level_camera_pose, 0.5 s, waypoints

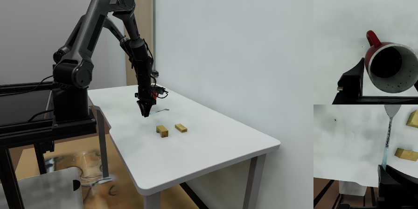R -50 320 827, 1 100 0, 57 0 -82, 11. L -50 299 1062, 27 96 8, 24 2 -97, 91. Camera 389, 0 32 95, 100 0 0
R488580457501600500557500418011 L487575515527596508524502403091

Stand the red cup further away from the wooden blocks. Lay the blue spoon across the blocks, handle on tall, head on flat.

R488579455499600498556499417004 L489570516531595509522501403070
